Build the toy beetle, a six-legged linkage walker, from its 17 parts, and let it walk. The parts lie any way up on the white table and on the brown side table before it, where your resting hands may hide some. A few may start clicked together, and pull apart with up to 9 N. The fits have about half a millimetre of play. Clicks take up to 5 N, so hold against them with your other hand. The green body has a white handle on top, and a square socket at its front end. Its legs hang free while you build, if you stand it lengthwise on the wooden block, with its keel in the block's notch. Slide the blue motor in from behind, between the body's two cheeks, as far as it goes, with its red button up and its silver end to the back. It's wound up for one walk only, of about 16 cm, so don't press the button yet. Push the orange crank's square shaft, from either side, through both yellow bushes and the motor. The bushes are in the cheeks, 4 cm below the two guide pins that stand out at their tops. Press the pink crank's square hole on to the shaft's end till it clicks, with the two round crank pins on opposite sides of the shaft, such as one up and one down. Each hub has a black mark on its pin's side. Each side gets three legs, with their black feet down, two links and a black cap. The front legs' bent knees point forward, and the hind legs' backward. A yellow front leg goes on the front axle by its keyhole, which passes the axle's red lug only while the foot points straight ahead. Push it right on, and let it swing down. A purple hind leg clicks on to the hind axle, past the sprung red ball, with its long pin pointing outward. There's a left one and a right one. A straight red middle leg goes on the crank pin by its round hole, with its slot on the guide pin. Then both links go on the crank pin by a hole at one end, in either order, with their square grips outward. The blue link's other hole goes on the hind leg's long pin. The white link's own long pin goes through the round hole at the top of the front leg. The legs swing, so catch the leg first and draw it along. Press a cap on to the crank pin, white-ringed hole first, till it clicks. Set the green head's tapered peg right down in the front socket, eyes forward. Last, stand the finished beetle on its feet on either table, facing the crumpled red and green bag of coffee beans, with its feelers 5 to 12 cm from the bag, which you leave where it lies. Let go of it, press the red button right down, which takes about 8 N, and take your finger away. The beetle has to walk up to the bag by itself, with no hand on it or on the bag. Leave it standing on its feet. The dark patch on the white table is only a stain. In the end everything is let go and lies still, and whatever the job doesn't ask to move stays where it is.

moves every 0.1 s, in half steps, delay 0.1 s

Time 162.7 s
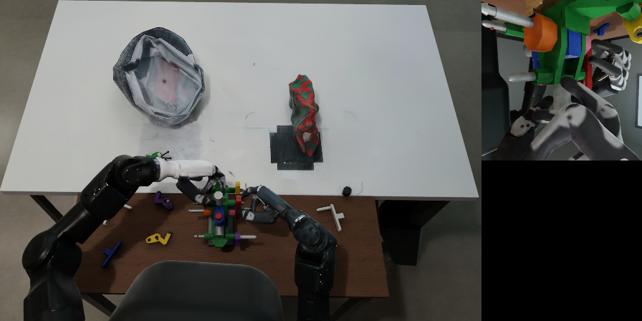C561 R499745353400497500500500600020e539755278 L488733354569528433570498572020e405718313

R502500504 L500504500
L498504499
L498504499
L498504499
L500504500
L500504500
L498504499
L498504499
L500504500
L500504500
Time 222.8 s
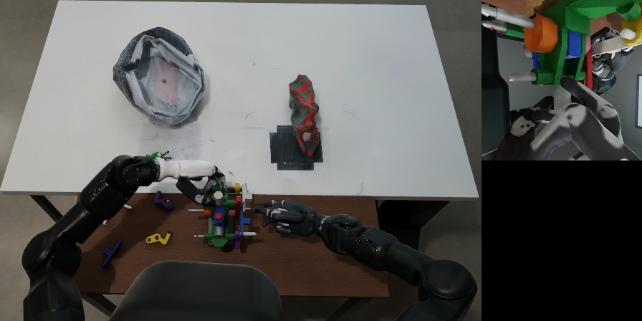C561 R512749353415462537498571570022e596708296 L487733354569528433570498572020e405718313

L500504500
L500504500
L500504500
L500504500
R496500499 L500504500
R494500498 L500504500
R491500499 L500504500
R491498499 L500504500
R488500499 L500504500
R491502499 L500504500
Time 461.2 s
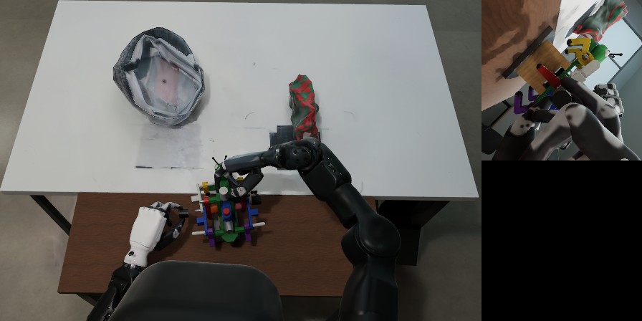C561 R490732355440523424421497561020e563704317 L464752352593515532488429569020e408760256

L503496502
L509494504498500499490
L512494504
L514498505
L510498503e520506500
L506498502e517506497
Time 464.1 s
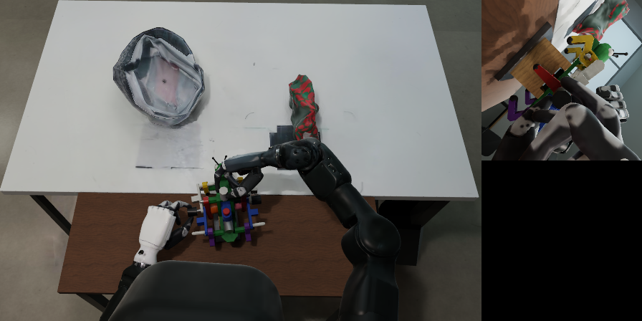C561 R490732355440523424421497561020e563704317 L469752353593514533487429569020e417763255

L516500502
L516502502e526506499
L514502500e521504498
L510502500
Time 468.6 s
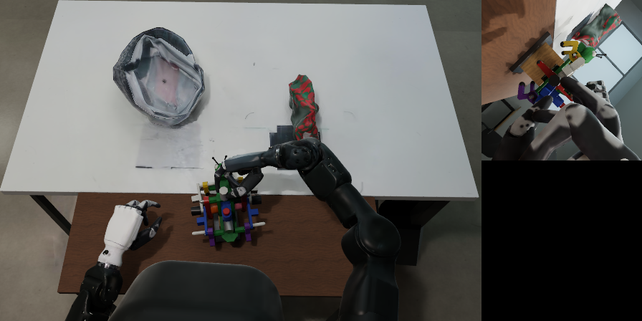C561 R490732355440523424421497562020e563704317 L450747351592522533491430571024e402758251

L472488505
L479488502499500504500
L483490503
L486490502e497498500
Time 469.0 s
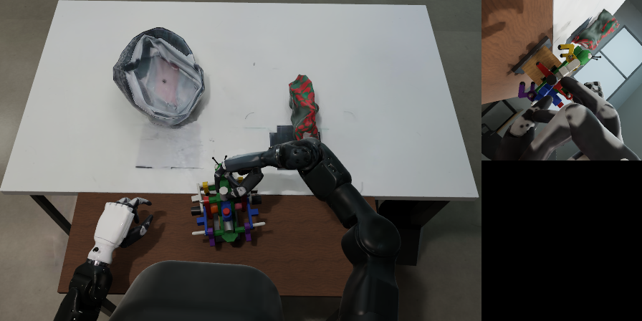C561 R490732355440523424421497562020e563704317 L445745351591525533493430571024e398757252

L486492502498500503500e499500502
L487492501
L490492500
L493494500
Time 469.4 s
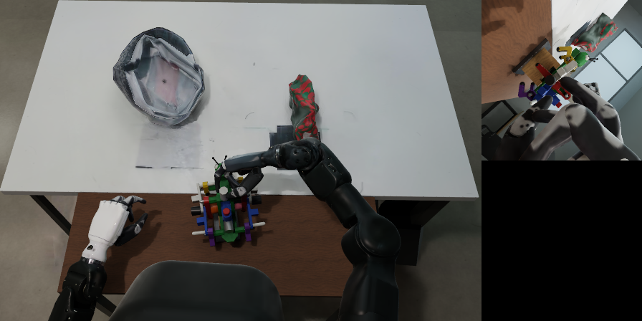C561 R490732355440523424421497562020e563704317 L442743352590527534494431572024e397756252

hold
hold
hold
hold
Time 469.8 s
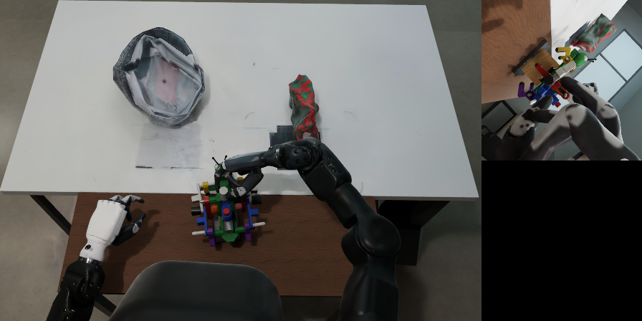C561 R490732355440523424421497562020e563704317 L441743352590527534494431572024e397756252

hold
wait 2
R500476500
R500450500
R502428501
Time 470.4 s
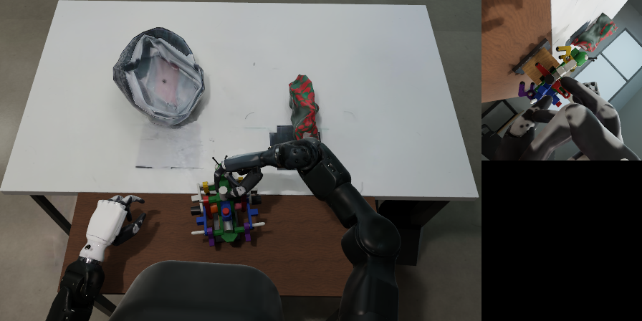C561 R490732356439523424422499563020e563703317 L441743352590527533494431572024e397756252

R501410498
R496394512504504508490
R491388526507512510490
R490398545509524511490
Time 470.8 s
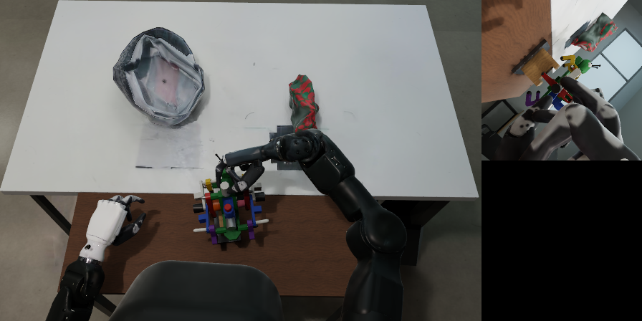C561 R491724356438523425424504565020e565698318 L441743352590527533494431572024e397756252

R490408555509534511490
R492426556509536511490
R493436554510534510490
R493448554509534509490
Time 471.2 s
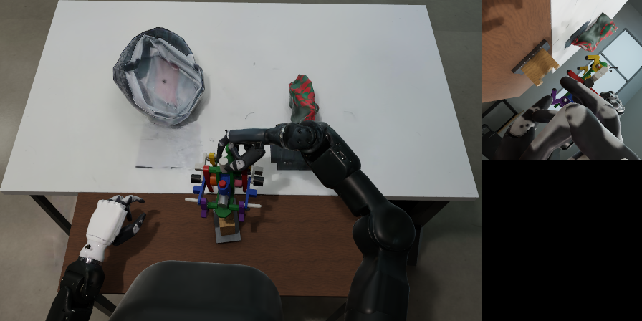C561 R491715367420523444443502582020e566693318 L441743352590527533494431572024e397756252

R492454553507534510490
R488462551509534511490
R484470550509534511490
R483482547507532510490
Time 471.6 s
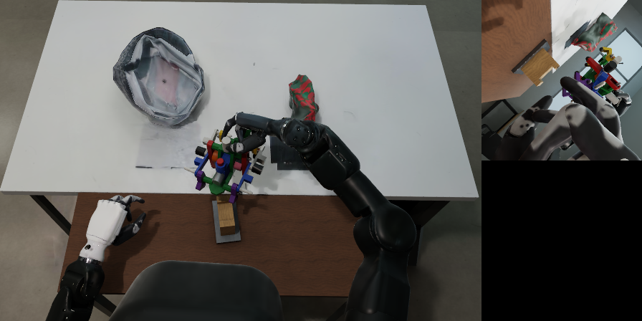C561 R492714379408524470469498595020e566693318 L441743352590527533494431572024e397756252

R477488545506530509490e481498506
R476496547506532509490e481482509
R478496551509532509490
R482494556511532508490
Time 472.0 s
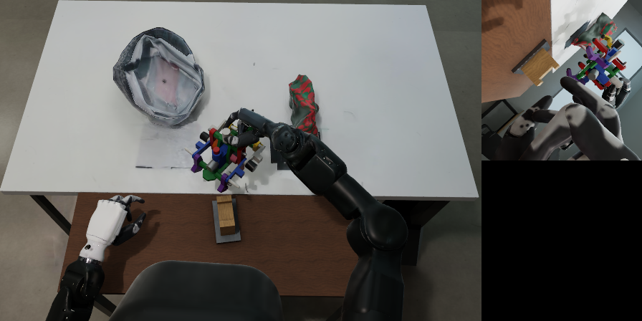C561 R491721389403522496495498600020e563695319 L441743352590527533494431572024e397756252

R480496555510532510490
R480482535507518507490
R475492531507516507490
R475498539507522510490
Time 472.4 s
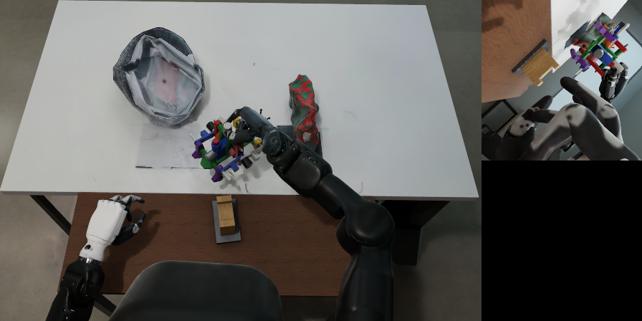C561 R491728398404522516515495599020e558695320 L441743352590527533494431572024e397756252

R477504535506522509490e454500506
R475510524504514508490e459496505
R474494523507508507490
R474480523509508509490
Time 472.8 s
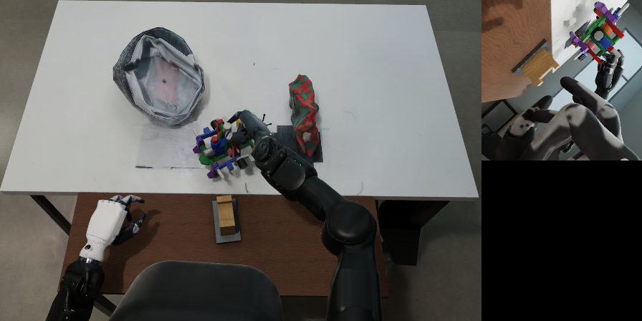C561 R490736403407522530529495595020e551697321 L441743352590527533494431572024e397756252

R477482518506508509490
R481484516506506509490
R482480514506504509490
R482478514506504509490e482480504
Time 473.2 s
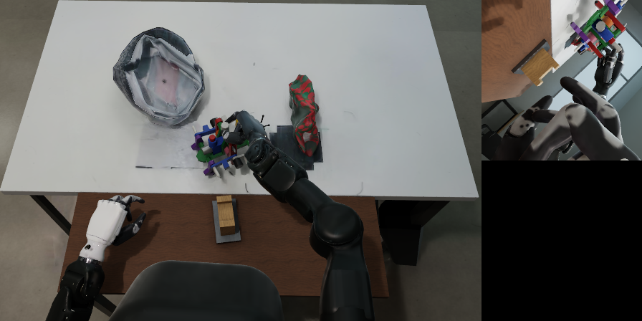C561 R489740406409521535535494594020e545699321 L441743352590527533494431572024e397756252

R482476514507504507490e481478506
R486466520510504507490
R484472516507504507490
R485472511507502507490
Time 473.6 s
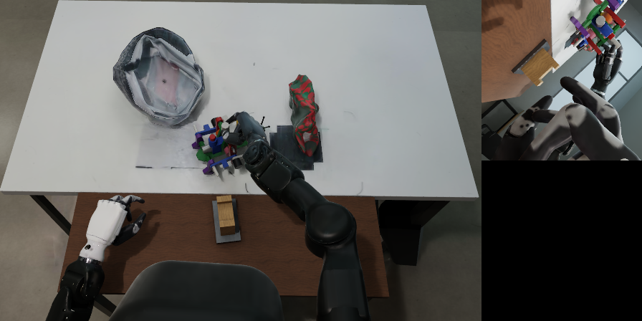C561 R489742407410520539538493592020e543699321 L441743352590527533494431572024e397756252

R486468510505500506490
R488470506504500508490
R490470507504500508490
R490470507505500506490
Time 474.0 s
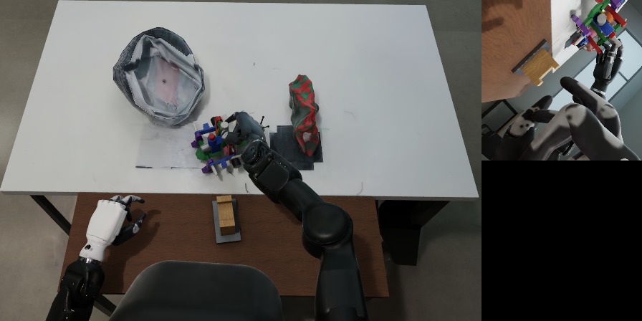C561 R489742408410520540539493592020e541699321 L441743352590527533494431572024e397756252

R490468507505498506490
R491472506505498506490
R494478505
R496488502
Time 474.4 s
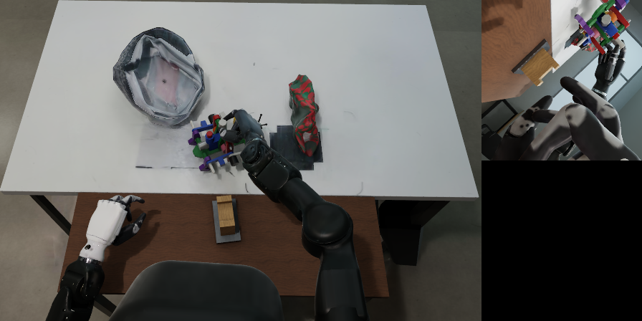C561 R487739408410517539539493592020e541699321 L441743352590527533494431572024e397756252

R499494502
R499496502
hold
hold
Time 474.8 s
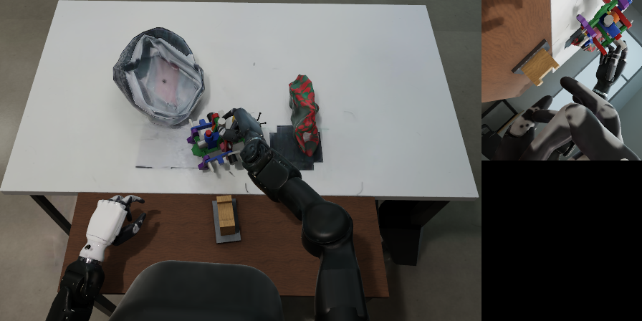C561 R487739409409516539538492592020e541699321 L441743352590527533494431572024e397756252

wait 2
R502508501
R500516503
R502520501
R503524500
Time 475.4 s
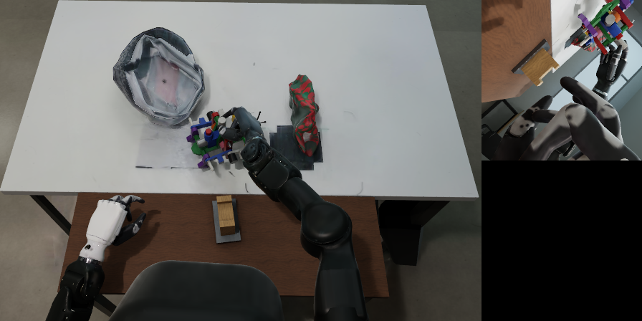C561 R487739409409515539539492592020e541699321 L441743352590527533494431572024e397756252

R501524498501500498490
R498520499
R501522498
R501520498
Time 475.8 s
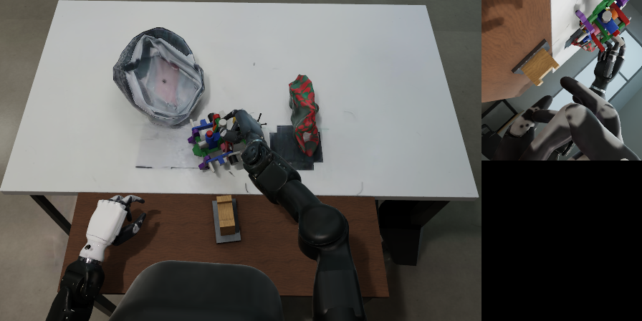C561 R488741410409515540539491592020e539701321 L441743352590527533494431572024e397756252

R500516497498500499525e494496501
R500512497498500499525e496494502
R502510497500500497515
R505518496497500498505
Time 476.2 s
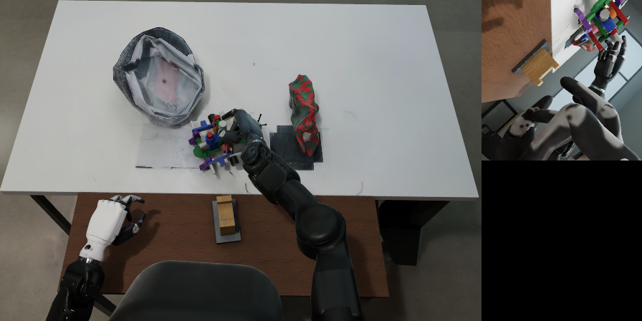C561 R487741410409513540539490592033e539700321 L441743352590527533494431572024e397756252

R506524495495500497500
R507526493493502495500
R503520492
R501514496
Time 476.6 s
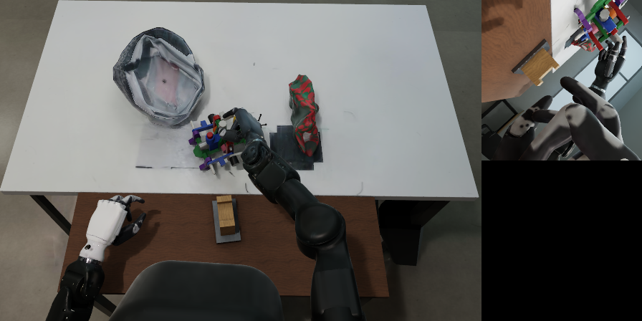C561 R488741410410514540539490591034e538700321 L441743352590527533494431572024e397756252

R500508497
R500504497
hold
hold
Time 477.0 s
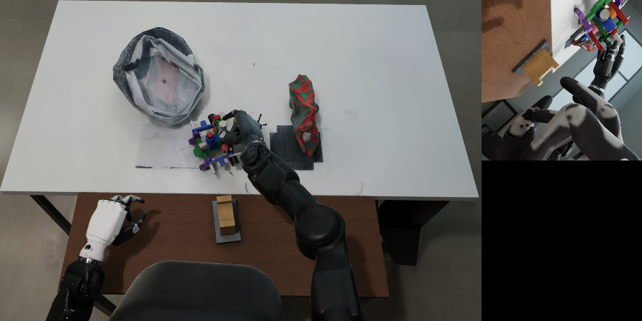C561 R487742410410515540539491592034e539700321 L441743352590527533494431572024e396755253

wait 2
R525496489 L517476500504506515506
R550490479 L534452500508512530506
R580488478 L542442503513516534508
R597486481501504498500 L542450503513518534507
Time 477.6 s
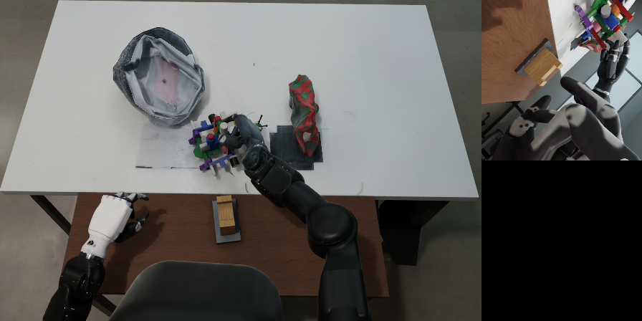C561 R489742406409515538537491592034e546699321 L445738351588538529507429570028e394754257

R598484479506500492500 L535468503511514530508
R596478480508498486500 L530474502510510524507e505492538
R594474482509498484500e579446485 L529482501506510522505e513498534
R569478490508500489500e550450492 L522484501505508513500
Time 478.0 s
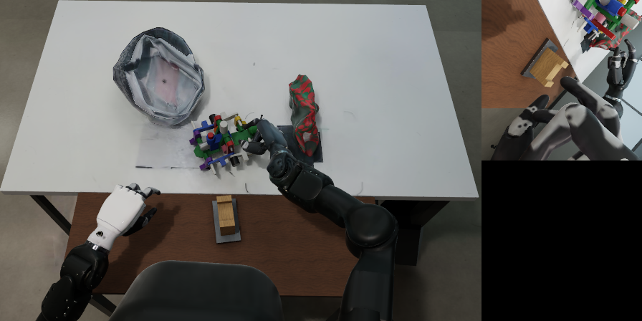C561 R504741400409520536534487593034e563695319 L452733352580554524528429565034e392750266

R562464493511498488500 L520484502508508513507
R563460484512494487500 L523490502506508519507
R570466474510494483500 L528490498506510522505
R567472486509500487500 L520488500507508515500
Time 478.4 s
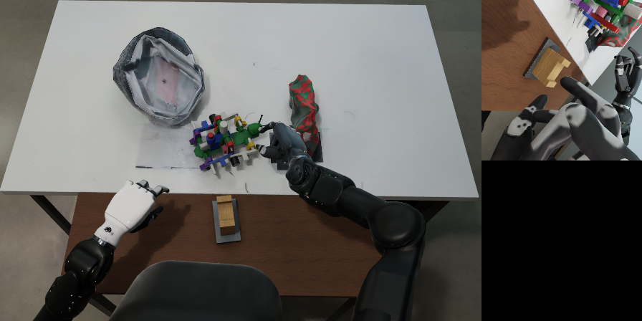C561 R514737396410527533529480594034e572687316 L456731352575562522539431561037e393749271

R563474484509498487500 L522492501507508515507
R566474473507494483500e544444477 L523496502506508519506e506492529
R575474468508496481500e547438472 L528494498506512522500
R555460485511498488500 L522492501505508513500
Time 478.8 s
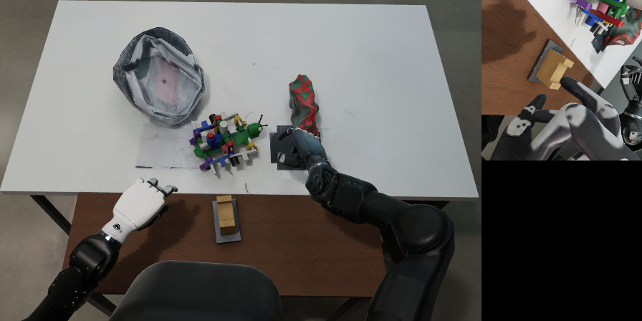C561 R526737390412537531522474594034e581681312 L460730352568570521551434555041e393746276

R549460483508496489500 L522496501507508515507
R558472470507496483500 L524500500506508519507
R570474461507496480500 L528500498506510522505
R555476475505498486500e527456473 L522496501506508516500
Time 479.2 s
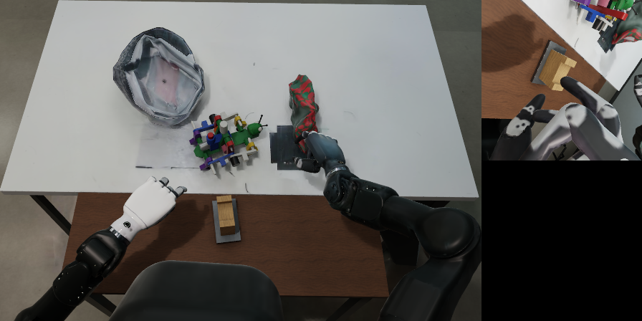C561 R536733384415544529515468593034e588673308 L465729352561577520561439550044e394744281

R551476473504498488500e523452472 L522500501506508516507
R548470463505496486500 L523504502506508519507
R550468454504494483500 L527506500506510522505
R545474471504500488500 L520502500506508516500
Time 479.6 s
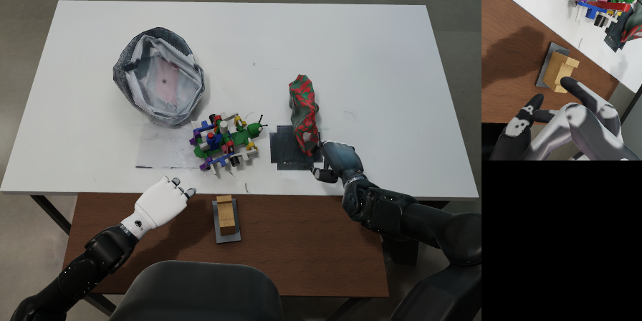C561 R545731376420554527508466594034e593666302 L469730351552583520571446544048e395741286

R537482462501500491500 L522504501506508516506
R532492444499498487500e514458470 L523510502506510519506
R533496433496498485500e513454468 L529512501506512522500
R516480464500498493500 L520506502504506515500
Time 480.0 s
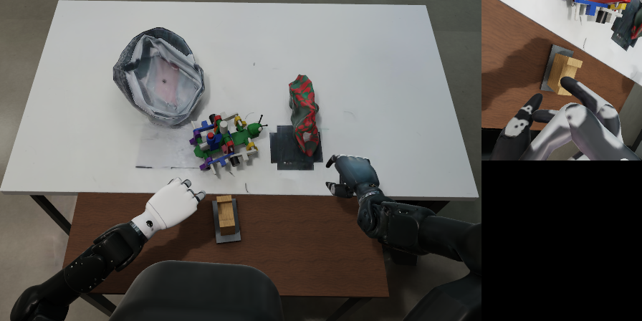C561 R554732366426562524504468595035e597660297 L473731351541589520580454537052e396739291

R501474496506498499500 L526512501506508519500
R502486504 L536522501509512529500e513470541
R500492503e489484505 L547532499510516534500e518462550
R500494503e488484506 L545532503512516535500
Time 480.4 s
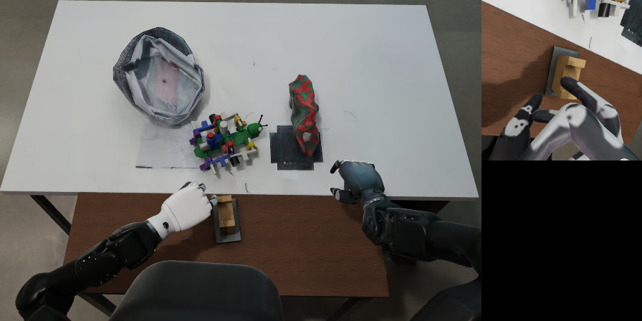C561 R555730363427564524503467594035e598657294 L479735351528593522589466530052e399735297

R492490504 L542536503510516534500
R492494504 L543536499508516530500
L532526501505510521500e519466536
L523524499504508515500e509464531
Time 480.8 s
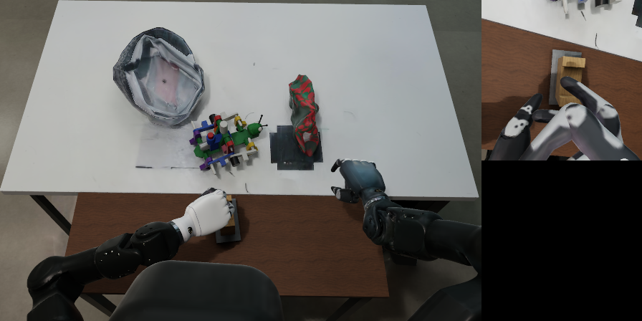C561 R555729363427563525503466594035e597655294 L487743351510596526597485519052e404731304

L518520503505506513500
L512520504505504511500
L512518501503504510500
L513518499501504508500e507480517
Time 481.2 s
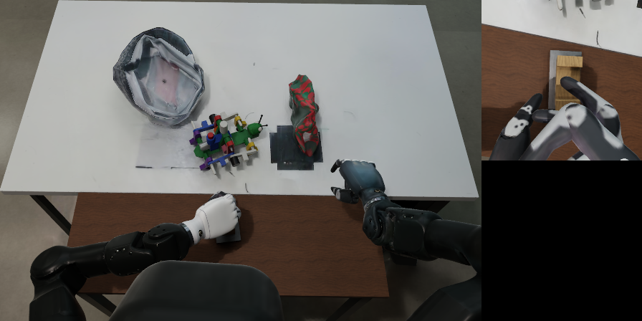C561 R555729363427563525503466594035e597655295 L489747351502596528599493516052e406727308

L512516501503504507500e506476519
L510510503503504507500
L509510501503504507500
L509510501504504505500
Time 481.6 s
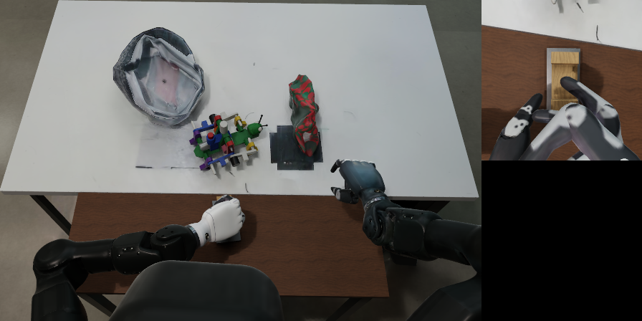C561 R555729363427563525503466594035e597655295 L491750351498596529599498513052e408724311

L506508499
L504504498e501492506
Le501492506
hold
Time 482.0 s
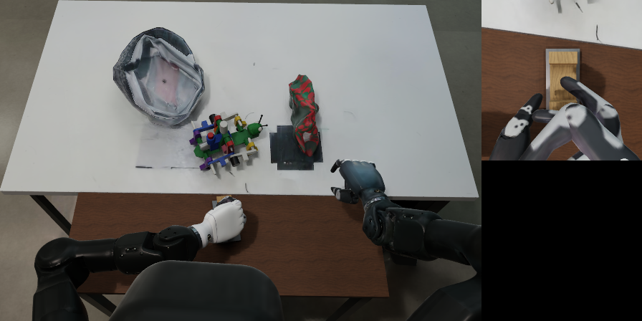C561 R555729363427563525503466594035e597655295 L492751351496595530599500511052e409724311

hold
hold
hold
hold
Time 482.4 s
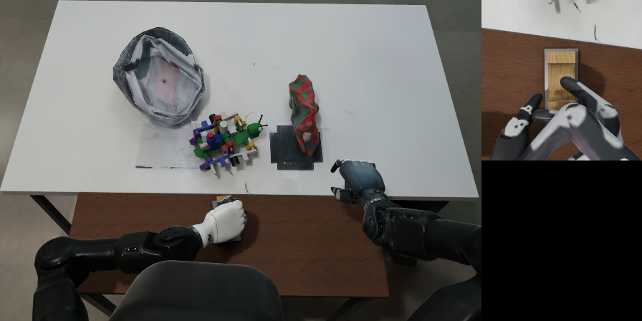C561 R555729363427563525503466594035e597655295 L493751351497595531599500511052e409724312

hold
L500516507
L499528509
L496528509
L497528505
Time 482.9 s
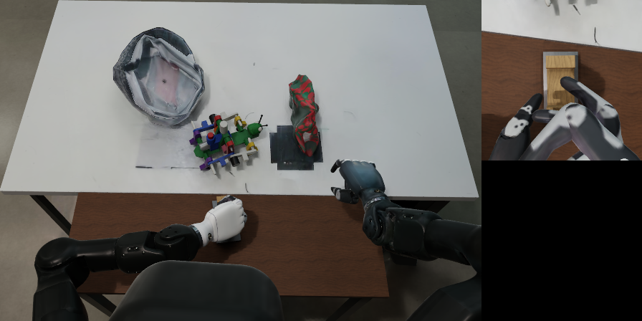C561 R555729363427563525503466594035e597655295 L492753353497595531599500511052e408724311

L497524505
L498522503
L499520502e500500500
L499512502e500496503
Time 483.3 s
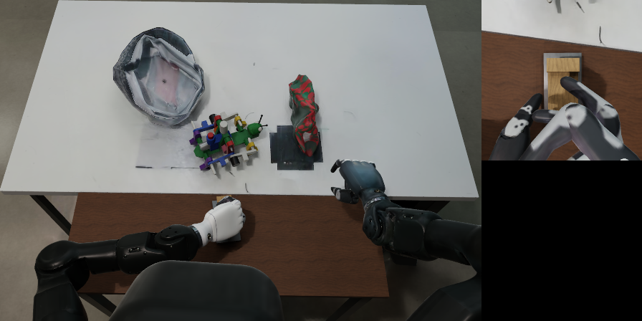C561 R555729363427563525503466594035e597655295 L492757354497595531599500511052e408725310

L499512502
L499510504
L498514506
L498510503500498500460
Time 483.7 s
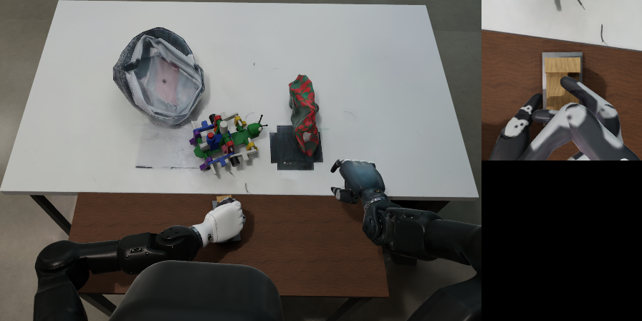C561 R555729363427563525503466594035e597655295 L492760354497595531599500511052e408726310

L498506499500498500460
L500504497499500502467
L500504497497500500466
L501502498500500500466
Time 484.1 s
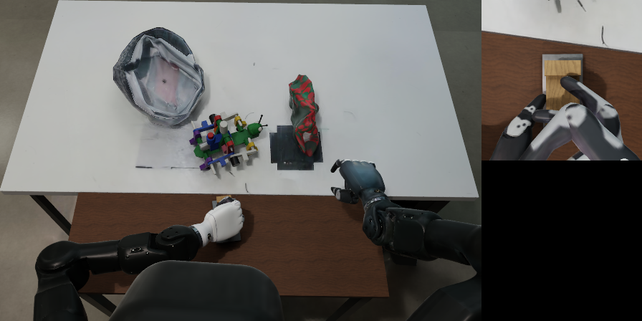C561 R555729363427563525503466594035e597655295 L492760355497595531599500512038e408726310

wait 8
L498496496
L495488494499502502490
L487488491499506502490
L488490486498512499490
L490492490501508498490
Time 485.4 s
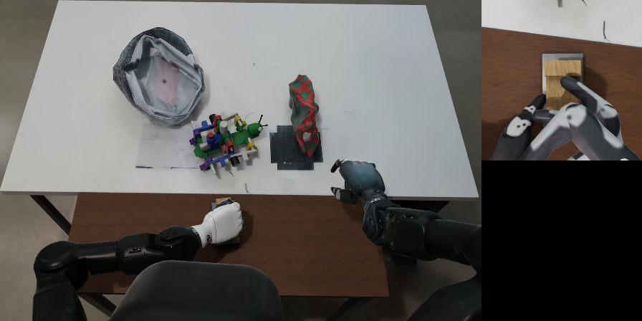C561 R555729363427563525503466594035e597655295 L491760353497596529600500509038e407725310

L489494492503506500490
L489496492503508500490
L489494495503508500490
L492500497e489486502
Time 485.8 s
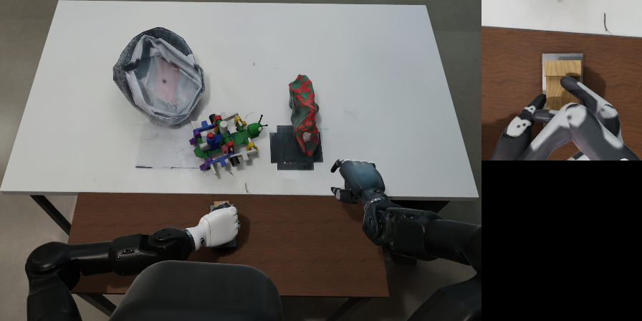C561 R555729363427563525503466594035e597655295 L489760351499596530600500504038e404724309

L494506498e492490501
L496508499
L496504499500502500524
L498504499500502500524
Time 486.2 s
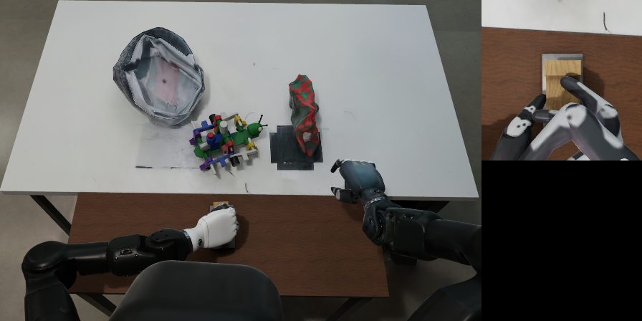C561 R555729363427563525503466594035e597655295 L489760351500595531600499503038e403723309

L497504500499502502515
L497500500500500500505
L499496502
hold
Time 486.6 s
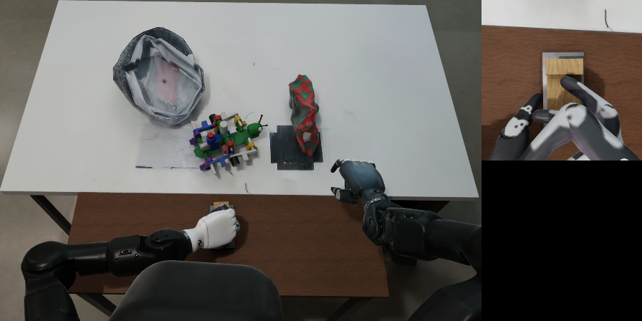C561 R555729363427563525503466594035e597655295 L489761350500595530600500503052e402723309

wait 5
L500474493
L502448484
L499436502504502501496
L499434522507502500500
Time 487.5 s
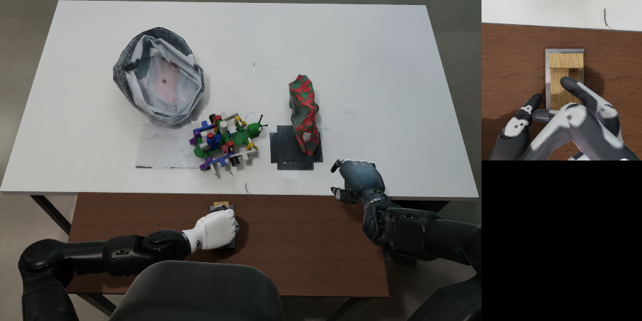C561 R555729363427563525503466594035e597655295 L488756348500596529600499502052e402721310

L491452550509502501482
L490466569512502501483
L487476577512500501493
L490484555509500501500e503464517
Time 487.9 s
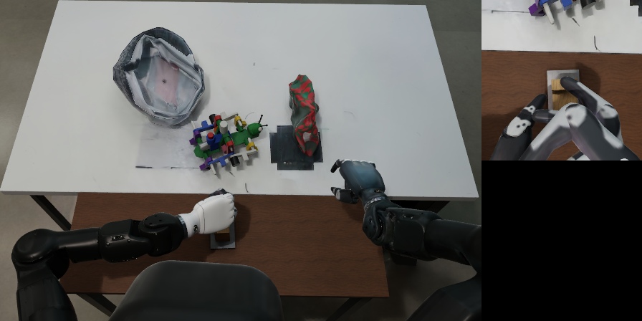C561 R555729363427563525503466594035e597655295 L488748357501594535600499500037e401714313

L490484555506500502483e504460518
L491480565508502503483
L489474578510500503494
L492482553506500502500
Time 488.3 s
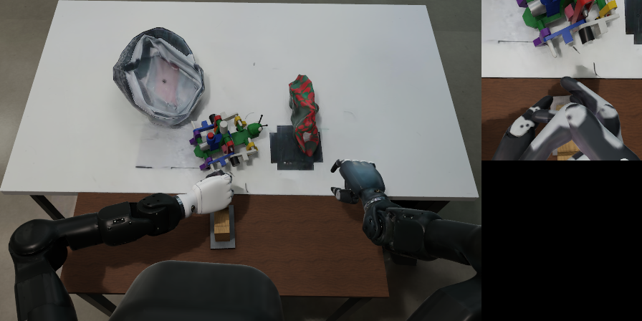C561 R555729363427563525503466594035e597655295 L486744369501592540600499498020e402708316

L494484553504500501488
L495482563504502501488e519462518
L490476576508500503500e525454523
L495478555508500503500
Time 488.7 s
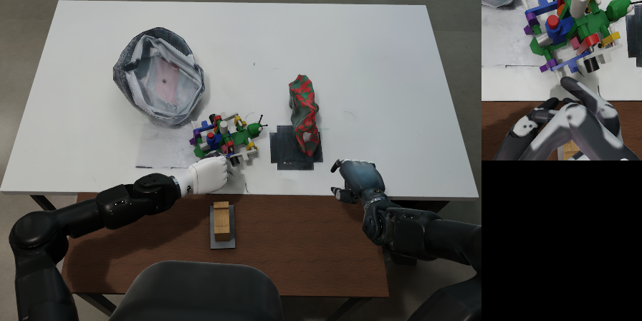C561 R555729363427563525503466594035e597655295 L484742381501590543600500498004e404703318

L499478553504500501496
L499482560503502500500
L492478573504500501500
L494482553e530468517
